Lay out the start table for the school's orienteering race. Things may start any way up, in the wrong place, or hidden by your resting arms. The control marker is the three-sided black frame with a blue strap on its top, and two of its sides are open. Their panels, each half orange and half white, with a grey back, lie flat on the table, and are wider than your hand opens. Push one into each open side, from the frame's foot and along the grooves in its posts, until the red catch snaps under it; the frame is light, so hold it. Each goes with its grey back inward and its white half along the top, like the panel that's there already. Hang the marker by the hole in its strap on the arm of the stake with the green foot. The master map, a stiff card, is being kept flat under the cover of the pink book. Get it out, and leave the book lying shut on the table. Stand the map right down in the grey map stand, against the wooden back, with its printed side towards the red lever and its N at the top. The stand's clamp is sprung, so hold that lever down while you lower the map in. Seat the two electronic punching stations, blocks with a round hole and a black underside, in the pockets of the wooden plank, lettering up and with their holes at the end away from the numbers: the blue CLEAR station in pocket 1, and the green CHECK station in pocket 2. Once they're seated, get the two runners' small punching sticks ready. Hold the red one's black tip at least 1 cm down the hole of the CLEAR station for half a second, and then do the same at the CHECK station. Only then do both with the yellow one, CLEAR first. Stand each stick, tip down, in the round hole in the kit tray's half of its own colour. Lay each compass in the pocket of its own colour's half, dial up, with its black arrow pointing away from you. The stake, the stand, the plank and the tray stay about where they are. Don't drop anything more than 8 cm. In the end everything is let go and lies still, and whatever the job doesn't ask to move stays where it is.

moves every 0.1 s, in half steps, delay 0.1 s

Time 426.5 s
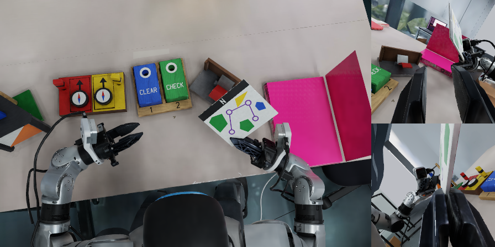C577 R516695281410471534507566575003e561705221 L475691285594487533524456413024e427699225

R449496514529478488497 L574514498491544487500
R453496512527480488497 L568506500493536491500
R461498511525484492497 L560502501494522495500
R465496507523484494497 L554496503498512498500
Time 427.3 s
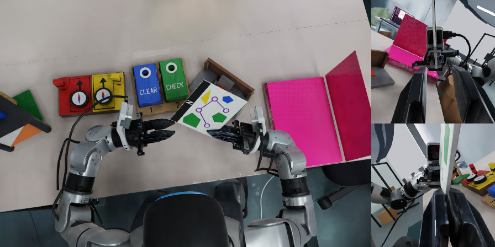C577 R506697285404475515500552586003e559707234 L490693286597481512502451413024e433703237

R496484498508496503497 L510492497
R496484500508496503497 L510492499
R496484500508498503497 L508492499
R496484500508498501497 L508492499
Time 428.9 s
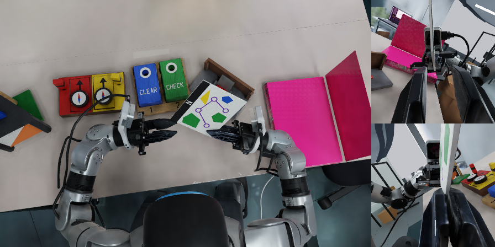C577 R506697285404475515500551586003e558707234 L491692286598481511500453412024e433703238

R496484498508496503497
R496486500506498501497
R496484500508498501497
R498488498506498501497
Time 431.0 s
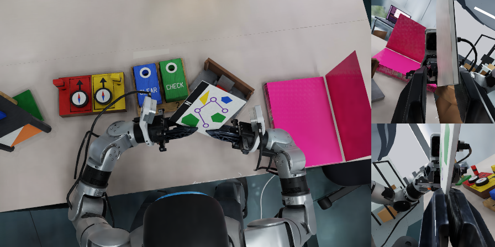C577 R505696285404474514499549587003e558707234 L503691287598481510499449414024e439705242

R500496500
R500496500
R500496500
R500496500
R500496500
R500496500
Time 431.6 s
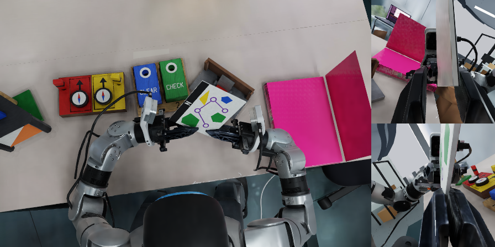C577 R505696285404474513499549587003e558707234 L503691287598481510499450413024e439705242

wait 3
L500500500498500500477
L500500500498500500477
L500500500498500500489
hold
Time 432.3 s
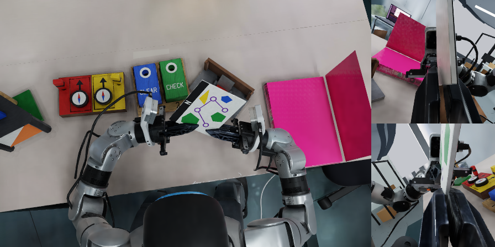C577 R505696285404475514500549587003e558707234 L503691287598481510499450413003e439705242

hold
hold
hold
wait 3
R500500500500500502520
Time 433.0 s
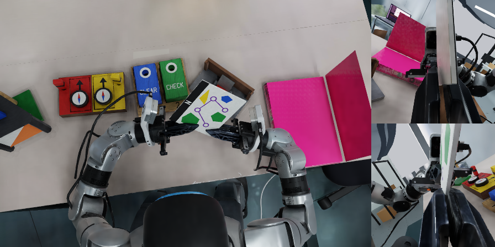C577 R505696285404475514499549587003e558707234 L503691287598481510499450414003e439705242

R500500500500500502520
R500502504498502500514
R499506506
R500506504
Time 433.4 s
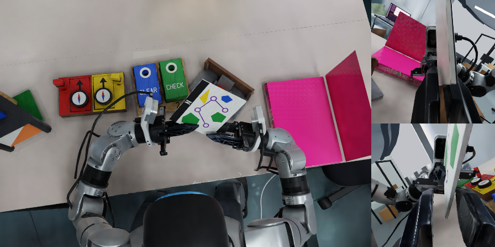C577 R505695284404473512497547588022e558707235 L503691287598482510499449414003e439705242

R500506504
R500506504
R499506506
R499506506
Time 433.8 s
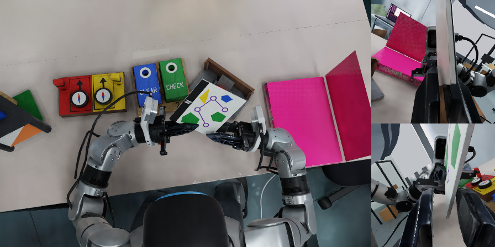C577 R505695284404473512497548588022e559706234 L503691287598481510499449414003e439705242

R516512503 L500500498
R532518501496504496500
R542520500496504496500 L500500498502500502498
R542518500498504496500 L498500498
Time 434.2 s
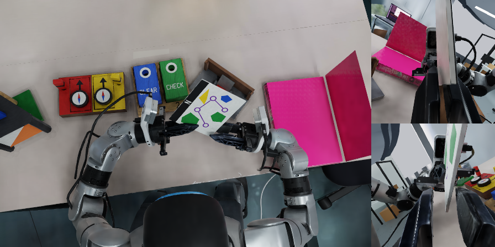C577 R509696283404473512497549587022e560706234 L503692287598481510499449414003e439705242

R536518501 L484512497507502509498
R532518501503504494500 L468524497511504515498
R524518502507504489500 L450542498514504521498
R518518502511504485500 L442552495514504521498
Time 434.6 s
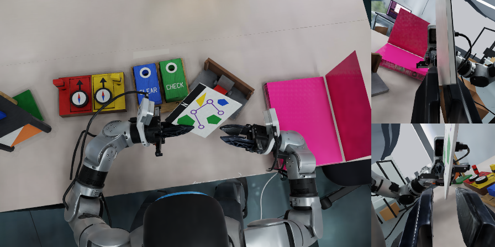C577 R514697283404474511498546589022e562704233 L498695287599488508501454411003e437703241

R512516503507504487500 L456542496511504515498
R508514503511504485500e516486499 L456542496513504517498
R506514503516504479500e520482500 L450548496514506523498
R502512500522502476500 L446554497519504532498
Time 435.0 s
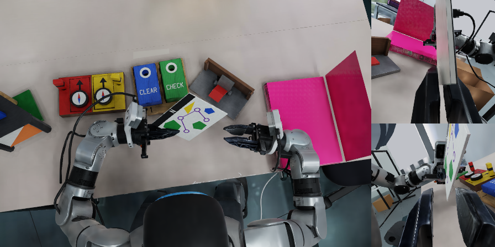C577 R516699283402481509502538592022e563703233 L490702286600498504503462408003e433701240

R498508500524502476500 L454550498519506532498
R500508500529502470500 L466540499521506532498
R502504500531504469500 L474534502521506534498
R508500501533504469500 L484520503525508534498
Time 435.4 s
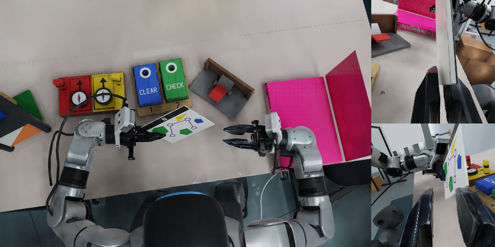C577 R515699282400494506505522597022e566700233 L483710285599516501506474404003e430698240

R512496501533504469500 L490512501525508536498
R516496499533504469500e527466492 L496506502525508536498
R518494500531504471500e527464488 L498504502525506536498
R516494499528504474500 L498504502523506534498
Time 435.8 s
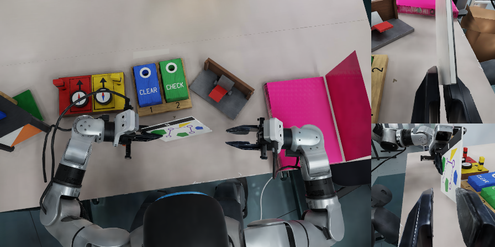C577 R517697280401511505506502600022e569696232 L482712285593536500504490401003e428695241

R514492499526504478500 L496504502523506534498
R510498503524506480500 L496502504521506534498
R506500505522506482500 L496502504521504532498
R497504508515506487500 L496504504520504530498
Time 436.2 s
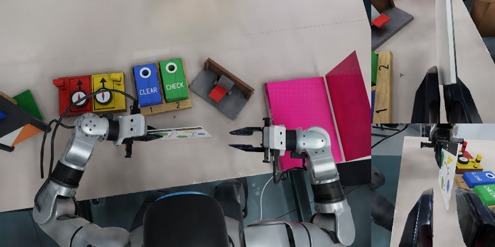C577 R518696279402519507505487599022e572693231 L482712285585553501499503400003e426691242

R491506509511506489500 L495504506520502530498
R485508511505506492500 L494502505518502526498
R481510508503504494500 L494502505514500521498
R485512509 L494502505513500517498
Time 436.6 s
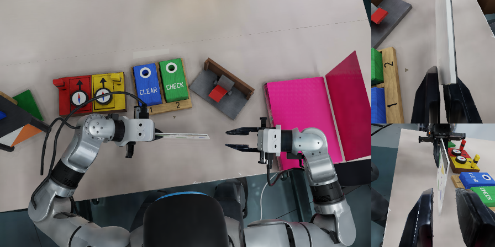C577 R515696279403523508504482598022e572692231 L482712285576565504495513401003e425688243

R491510509 L493500507509498513498
R493510509 L491500507507498511498
R491510509 L493500509505498508498
R487510509 L493500509507498509498
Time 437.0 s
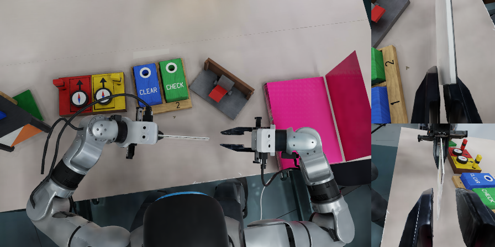C577 R513697279403523508504482598022e571693232 L482712285573568505492516402003e425687244

R487510511 L493498509507498509498
R493510509 L493498507505498506498
R499508508 L493498507504496504498
R503506508 L493498507504496504498
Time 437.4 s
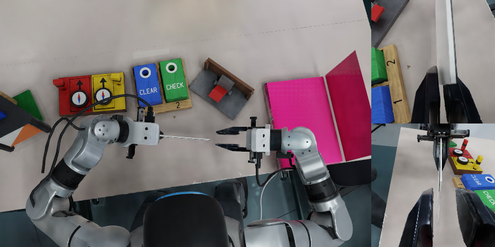C577 R511697280403523508504482598022e571693233 L482713285571570506491517402003e425687244

R503506508 L493498507504496502498
R503506508 L491498509
R503506508 L491498509
R503506508 L491498509
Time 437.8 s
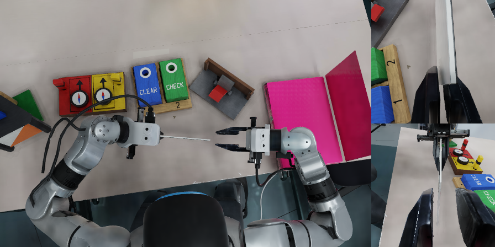C577 R511697280403523508504482598022e571694233 L483712284571570506491518402003e425686244

R503506508 L491500509
R503506508 L491500509
R503506506 L491500509
R504504504 L493500509
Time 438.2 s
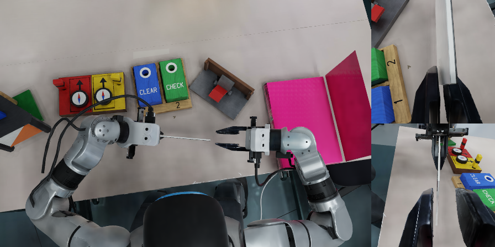C577 R511698280403524509505482598022e571694233 L482712285571570506491518402003e425686244

R502502502 L493500509
R502502502 L493498507
R502502502 L495498506
L495498506
L495498506
L495498506
L495498506
L495498506
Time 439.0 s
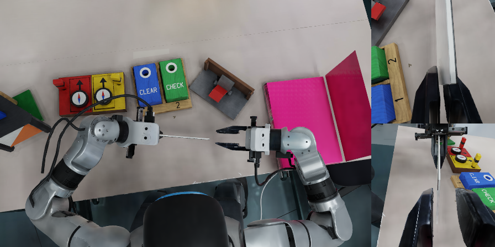C577 R511698281403524510506482598022e571694233 L482713285570571508492519402003e425686244

L498498504
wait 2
R484506501
R466510501500502500500
R450512500
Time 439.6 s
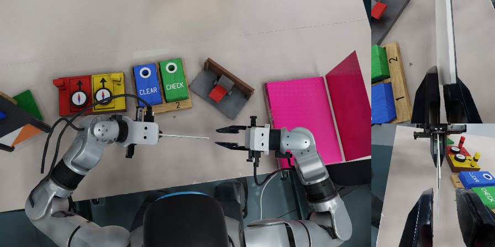C577 R509699281404524511507483598022e570694233 L482712285570571508492519402003e425686244

R450512500500500498500
R464510499
R470508497
R474506500
